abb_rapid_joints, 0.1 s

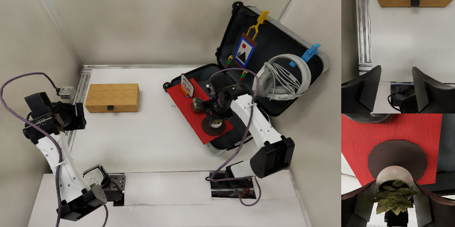R joints 18 81 78 -73 0 1, 238 -226 186, 23 7 -97, 29 -96 0, 60. L joints 30 55 76 -73 18 22, 191 369 278, 67 3 -74, 4 -100 -1, 54. Camera -180 5 950, 52 -2 -86, -2 -100 2
T_ROB_R: MoveAbsJ [17.7,81.1,77.6,-72.9,0.1,1.2], vmax, fine, tool0;
T_ROB_R: g_MoveTo 59.6;
T_ROB_L: MoveAbsJ [30.1,55.0,76.5,-73.0,17.8,21.9], vmax, fine, tool0;
T_ROB_L: g_MoveTo 54.2;

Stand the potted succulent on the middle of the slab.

T_ROB_R: MoveAbsJ [17.8,80.5,73.5,-69.1,0.0,1.2], vmax, fine, tool0;
T_ROB_R: g_MoveTo 19.4;
T_ROB_L: g_MoveTo 55.0;
